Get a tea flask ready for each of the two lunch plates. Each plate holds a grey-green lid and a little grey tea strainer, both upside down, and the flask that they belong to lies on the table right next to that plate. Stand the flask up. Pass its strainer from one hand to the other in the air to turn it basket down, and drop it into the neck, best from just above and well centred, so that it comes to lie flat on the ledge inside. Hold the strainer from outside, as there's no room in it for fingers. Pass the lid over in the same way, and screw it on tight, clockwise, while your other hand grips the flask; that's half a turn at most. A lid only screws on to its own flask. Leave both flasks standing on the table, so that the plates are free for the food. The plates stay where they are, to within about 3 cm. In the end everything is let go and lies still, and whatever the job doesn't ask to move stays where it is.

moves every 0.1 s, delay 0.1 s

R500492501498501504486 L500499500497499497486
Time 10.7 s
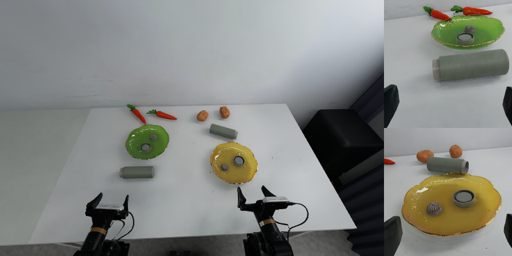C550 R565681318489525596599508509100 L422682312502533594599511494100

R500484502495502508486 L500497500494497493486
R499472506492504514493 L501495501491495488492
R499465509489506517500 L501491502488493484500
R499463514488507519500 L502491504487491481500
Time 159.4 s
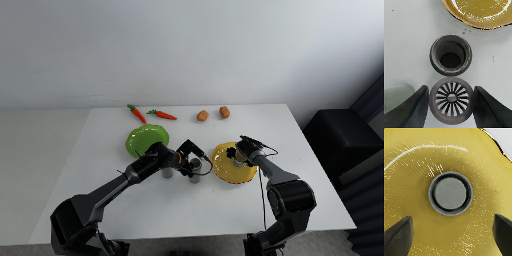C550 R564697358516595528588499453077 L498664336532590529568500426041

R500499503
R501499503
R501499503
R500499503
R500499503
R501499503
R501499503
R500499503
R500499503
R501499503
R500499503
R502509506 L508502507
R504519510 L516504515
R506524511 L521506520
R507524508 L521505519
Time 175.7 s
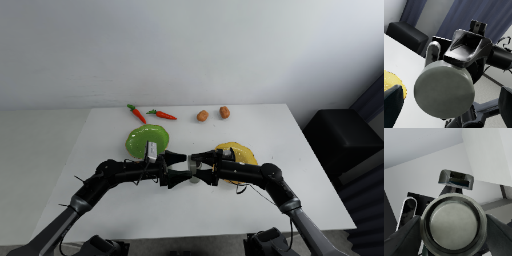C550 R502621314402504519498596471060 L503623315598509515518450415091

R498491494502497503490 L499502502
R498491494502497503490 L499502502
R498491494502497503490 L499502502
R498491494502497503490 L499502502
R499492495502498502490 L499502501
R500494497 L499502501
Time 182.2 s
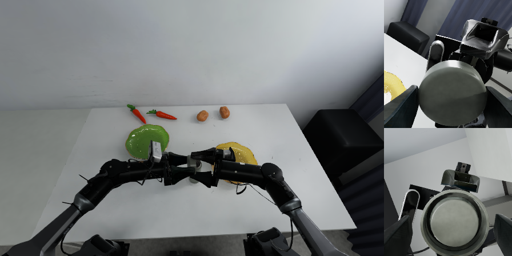C550 R502619312401501517496596473080 L505623316598510516519450415060

hold
R505501501503504499508 L496500498495499501490
R509501500505507497508 L492500498491498502490
R515503500509513495500 L486499497484496503490
R520507503511517493500 L482498496481495505490
R520520508511519489500 L482500495478494506490
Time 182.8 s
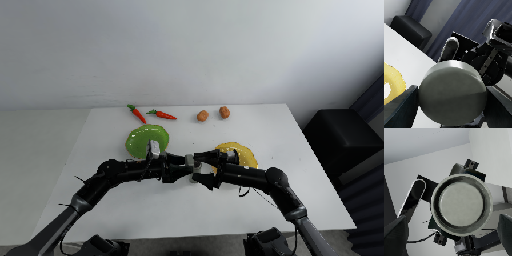C550 R505617309403500524496598483087 L502623316597514519523439424060

R517531512510520486500 L484502495477494506490
R511543516508518483500 L489506498478494506490
R507548518507515481500 L493509501479495506490
R506539516505511484500 L496508501485496505490
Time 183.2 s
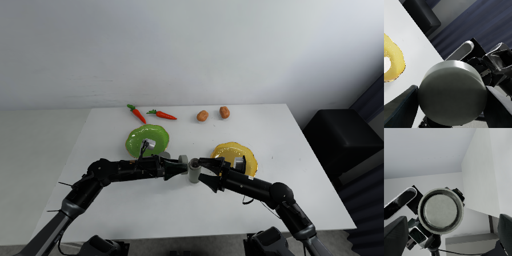C550 R508625311409508540506600493087 L498624315595522520530424442060

R506540515506510483500 L498511503484496506490
R505543516507510481500 L499514505482496507490
R505536514506508484500 L500512505485497506490
R506537515508508483500 L500514505483496506490
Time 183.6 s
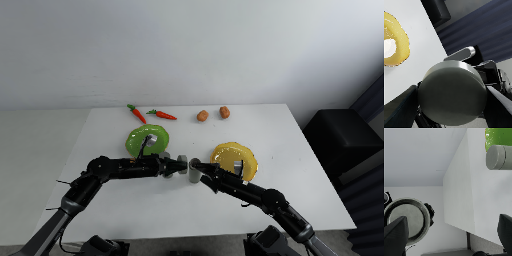C550 R508636314415519549521598499087 L497627316593530520536417458060

R506543517509508480500 L500515505481494507490
R505549518511508477500 L500516506478493508490
R506549518513508476500 L500517506477492509490
R506546517514507476500 L500518506478491509490
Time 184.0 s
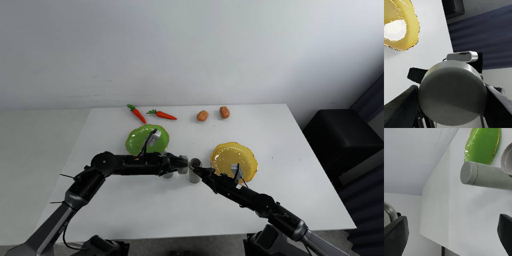C550 R508649318423529557539592506087 L497630317590539519543412480060

R506543517515506476500 L500518506478490509490
R506540516516504476500 L500518506479489509490
R506538515516503476500 L499518507479488509490
R506535513516502477500 L499517507479488509490
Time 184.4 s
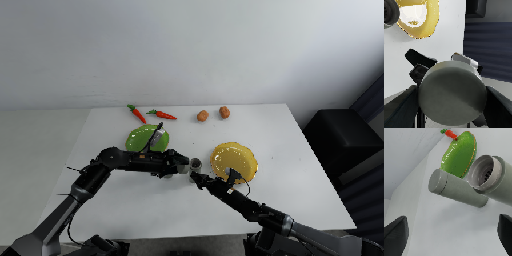C550 R508663322434537565560578517087 L497635319585550517550414507060

R505534513516502477500 L499517507480487510490
R505533512516501477500 L499517507481486510490
R505531512517500477500 L499517507481485510490
R505530511517499477500 L499517508482484509490
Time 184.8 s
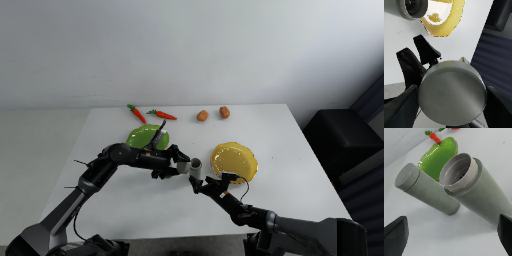C550 R509676326444542572577559526087 L497640321577561516554423534060

R504527511517498477500 L499517508483483509490
R504527510517497477500 L499517508484482509490
R503527510517496477500 L499517508485481509490
R503526509516495478500 L498517508486481509490
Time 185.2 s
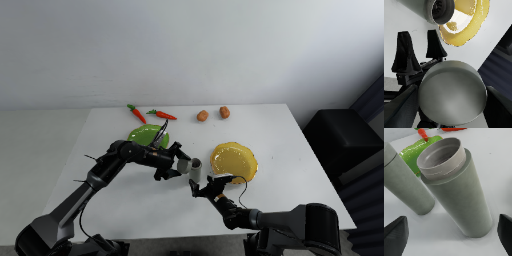C550 R510687329453542578587534535087 L498644323569571517551437558060

R502523508515495481500 L498515508487482509490
R502517505512495485500 L498511506491486507490
R501513504510496488500 L498511506492485507490
R501511503508496489500 L498512507492485507490
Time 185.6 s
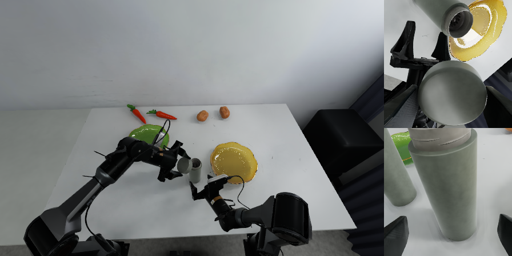C550 R511695332458540581590512541087 L498648324560578518543450575060

R501509502507496491500 L498510506493487506490
R501505501505497494500 L497510506494487505490
R501502500504498497500 L497509505495487505490
R501501499503498498500 L498509506495487505490
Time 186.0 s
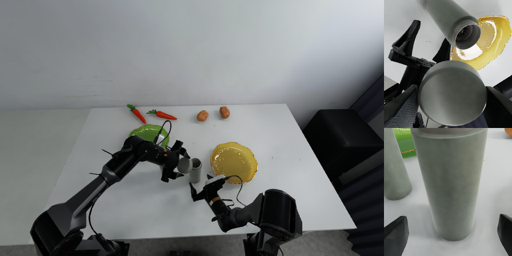C550 R511698333459539582590503544087 L498651326553582520533458585060

R501501499502498498500 L498508505496489505490
R502501499502498498500 L497508505497490505490
R502501499502498498500 L497508505497489505490
R502501499502498498500 L497506504498492504490
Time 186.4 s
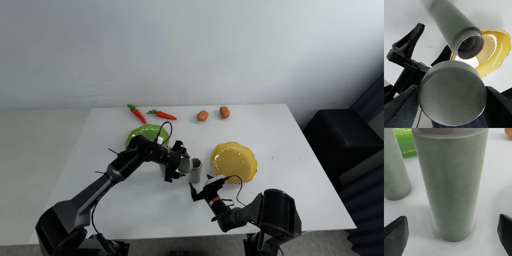C550 R511698333458538583590503544087 L499653327548585521524465590060

R502501499 L498504503500495503490
R502501499 L498502502
R502501499 L498501502
R502501499 L498501502
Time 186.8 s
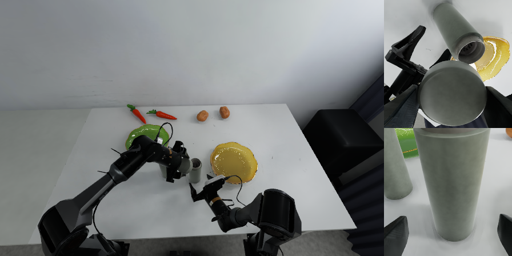C550 R511698333458538582589503545087 L499654327545586522520467592060

R502501499 L498501502
R502501499 L498501502
R502500499 L498501502
L498501502
L498501502
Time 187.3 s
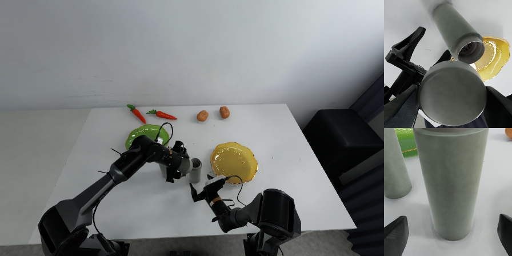C550 R512698333458538583589502545087 L498654327545587522520466592060

hold
hold
hold
hold
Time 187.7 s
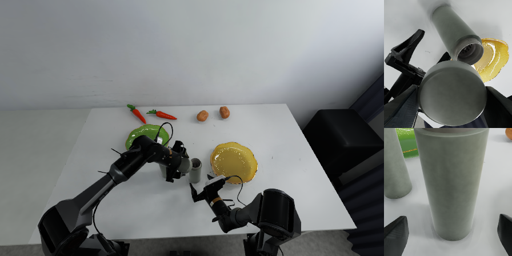C550 R512698333458537583589501545087 L498654328544587523520466592060

hold
hold
R497509507
R493517514
R490519523
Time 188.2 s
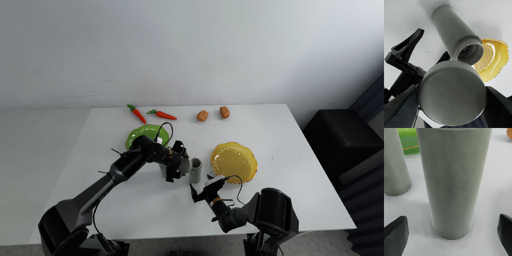C550 R512702334458539582588497546087 L498654328544587523520466592060

R485514528500501504500
R484509530501501504500
R485507529501501504500
R489502520500501503500
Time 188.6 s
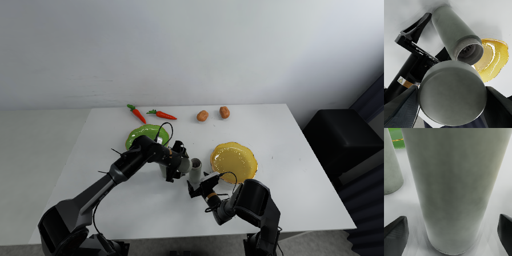C550 R508707341458539582589498546087 L498654328544587523520466592060

R494499511500501503500
R497498506500501503500
R498499504499502502500
R498498504499502503500
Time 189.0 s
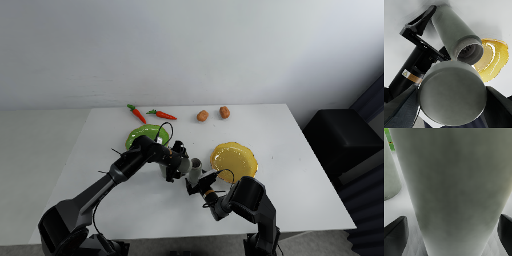C550 R506708343457538582588498547087 L498654328544587523520466592060

R498497504500502503500
R499498504499502503460
R499498504500502502460
R499497504500502502460
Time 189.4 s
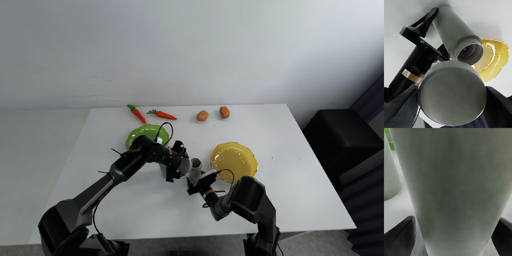C550 R506708344457538582588498547067 L498654328544587523520466592060

R499497504500502503460
R499498504499502503460
R499497504499502503460
R499489504501501500490
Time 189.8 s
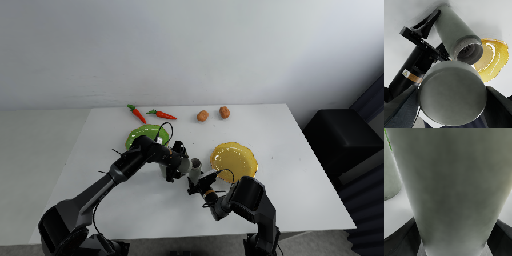C550 R506708344457538582588498547061 L498654328544587523520466592060

R499481504503501497490
R500478504507501491490
R500476505511501486490
R499477505512501483490
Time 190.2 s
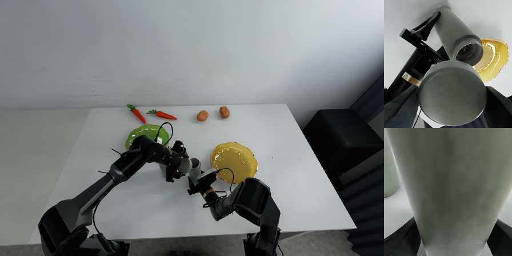C550 R507706343460539583587489548061 L498654328544587523520466592060

R498477505513502482490
R498477504512502482490
R499477504511503482490
R499481505510503486490
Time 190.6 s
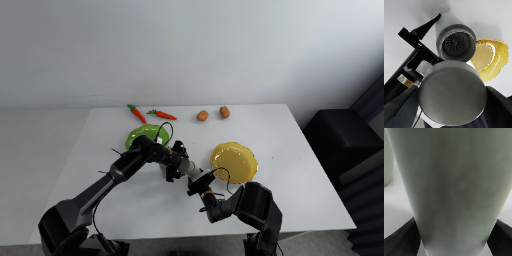C550 R508702343468537587581462546061 L498654328544587523520466592060

R499486505508503490490
R499488505506503497490
R498490505504502501490
R498490505503502503490
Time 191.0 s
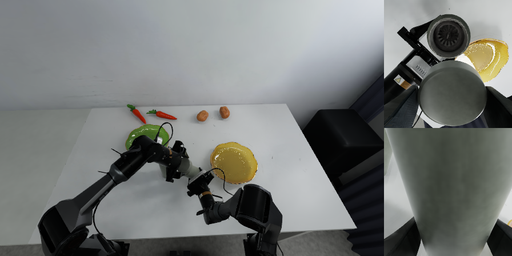C550 R509701344473535590574448542061 L498654328544587523520466592060

R497490505502502504490
R497490505502502504490
R497490505502502504490
R497490505502502504490
R497490505502502504490
R497490505502502504490
R497490505502502504490
R498491504502502504490
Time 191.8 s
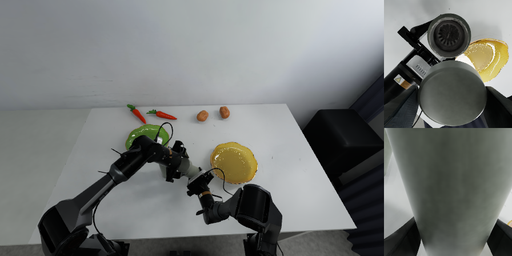C550 R508700344473535590574448542061 L498654328544587523520466592060

R499492503502502503490
R499492503502502503490
R498492503502501503490
R498492503502501503490
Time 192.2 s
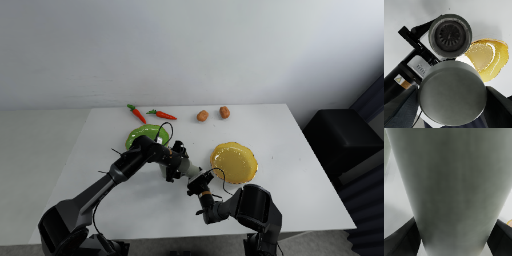C550 R509700344474535590575448541061 L498654328544587523520466592060

R498492503502501503490
R497492503502501503490
R498492503502501503490
R497492503502501503490
R498492503502501503490
R498492503502501503490
R498492503502501503490
R498492503502501503490
R498492503502501503490
R498493502501501503490
R499495502
R500496501
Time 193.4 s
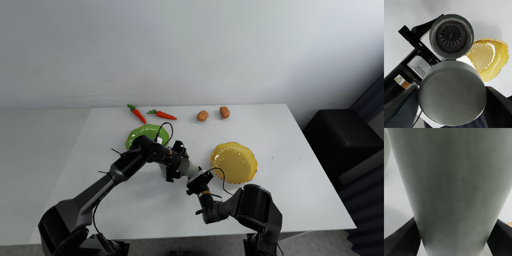C550 R508699345474533591575448541061 L498654328544587523520466592060

R500498501
R500498501
R500498501
hold
L494510506
L489520511500500499490
L487528515
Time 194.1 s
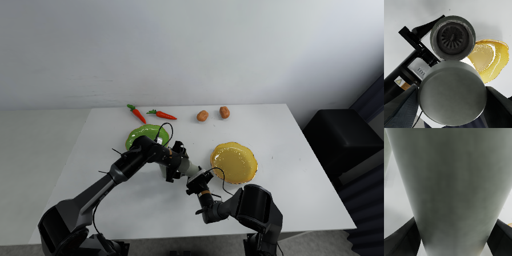C550 R508699345474533591576449541061 L497656328543587523520466592060

L490526514
L493519511501501497490
L499515508
L504512506
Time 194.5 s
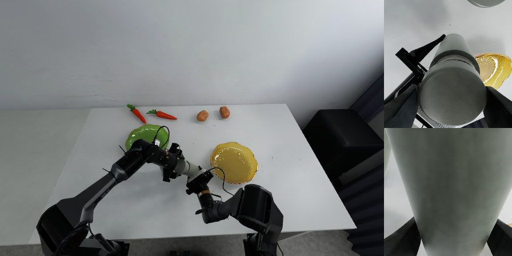C550 R508698345474533591576449540061 L493666333544587523521466592060

L506511505
L505510503
L504510502
L504510502
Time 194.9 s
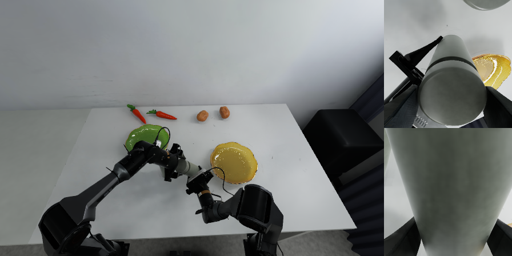C550 R508698345474533591576449540061 L495668334545586523520465592060

L504510502
L504510502
L503508502
L502506501
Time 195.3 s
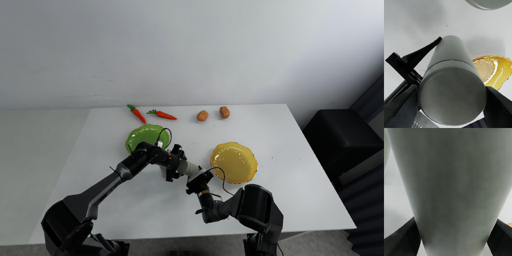C550 R508698345474533591576449540061 L496670335545586524520465591060

L501506500
L501506500
L501506500
L501505500
L501505500
L501505500
L501505500
L501505500
L501505500
L501505500
L500504500
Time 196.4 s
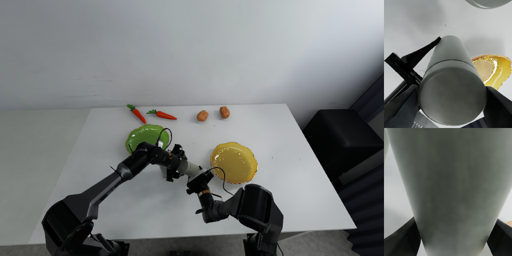C550 R509699345475534591576449540061 L496670335545586524520464591060

L500504499
R498498500 L499504499
R499498500 L499503499
R499498500 L499503499
R499498500 L499503499
R499498500 L501506500
R499498500 L502508501
R498498500 L502508501
R498498500 L502508501504507503490
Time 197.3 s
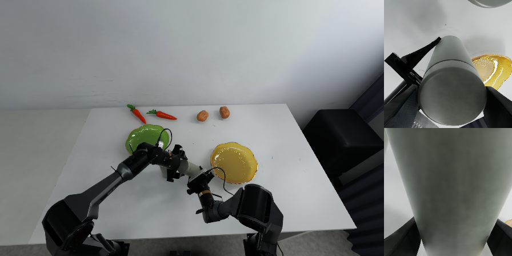C550 R509699345475534591576449540061 L497671335546586524519464591060

R497497500 L501507501508514505490
R497497500 L501506500511519506490
R497496500 L501506500512522507490
R496495500 L501505500513523507490
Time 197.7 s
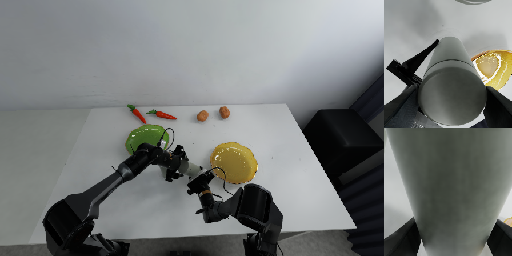C550 R510700345476535591576448540061 L497672335546586524532459585060

R496495501 L500504500513524507490
R495495501 L500504500513524507490
R495494500 L500504500513524507490
R495494500 L500504500513523507490
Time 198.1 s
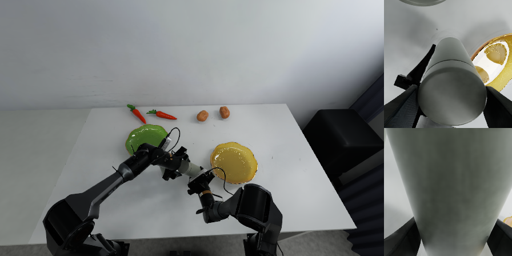C550 R510700345476535591576448540061 L496672335546586523555452568060

R495494500502499502490 L500504500513523507490
R494494500502499502490 L500503500513523507490
R494494501502499502490 L499503500513523507490
R494493500502498502490 L499503500513524507490
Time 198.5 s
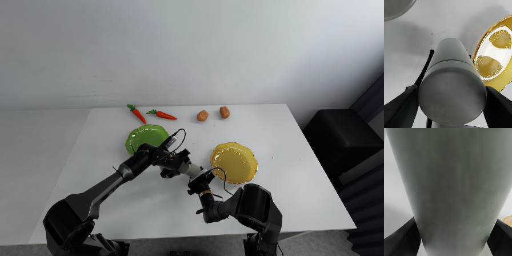C550 R510700345477535591576448539061 L496673336546586523572449547060

R494493500502498502490 L499503500514525508490
R494494500502498502490 L499503500514525508490
R493494500501498502490 L499503500514525508490
R493494500501498502490 L499503500515526508490
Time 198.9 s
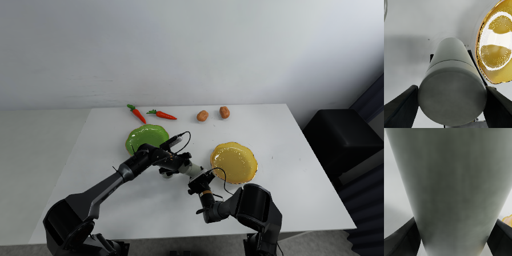C550 R511700345477535591576448539061 L495673336546586523583449522060

R493494500501498502490 L498503500515526508490
R493494500501498502490 L498503500515526508490
R493494500501499503490 L499503500515526508490
R493494500502499503490 L499503500514526508490
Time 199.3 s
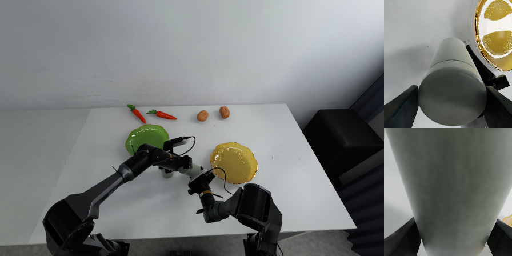C550 R511700345477535591576448540061 L495673337546586522588454494060

R493493500502499503490 L499503500514526508490
R493493500501499503490 L499502500515526508490
R492493500502498502490 L498502500515526508490
R492493500502498502490 L498502500515526508490
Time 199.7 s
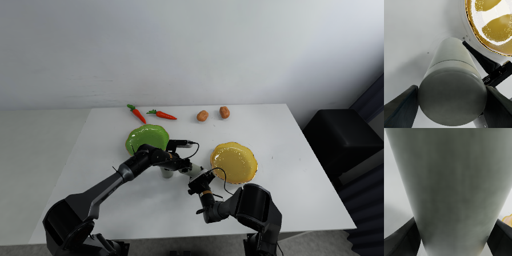C550 R511700345477535591576448539061 L495673337546586522586463464060

R492493500501498502490 L498503500515527508490
R492494500501498502490 L498503499516529509490
R491496499500497501490 L500500500500500500490
R489497498500496501490 L500500500500500500490
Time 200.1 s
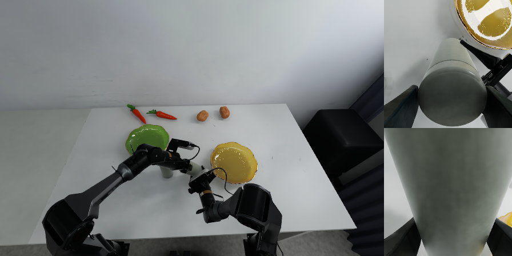C550 R512699346479533592578448536061 L495672338549584522582465455060

R489498497500496501490
R490497498500496501490
R490496498500496501490 L499500500503505502490
R490496498500496501490 L499500500505508503490
R490496498500496501490 L499500500507511504490
R490497498500496501490 L499500500508514504490
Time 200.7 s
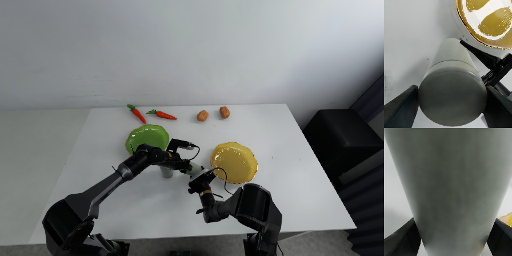C550 R511700346478533592577449537061 L495672338548585522582465455060

R490497498500496501490 L499500500510517505490
R490497498500496501490 L499500500512520506490
R489497497500496501490 L500500500500500500490
R489498496500496501490 L500500500
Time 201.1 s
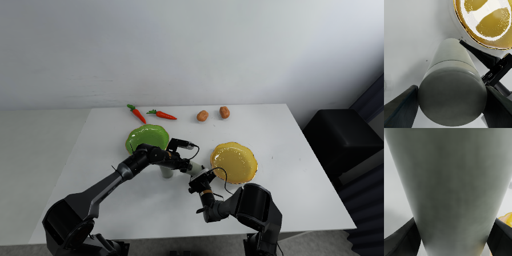C550 R512699346479533592577448536061 L495672339550584522581464454060

R489498496499496501490
R490497497500497501490
R490497497500497501490
R490496497501497501490
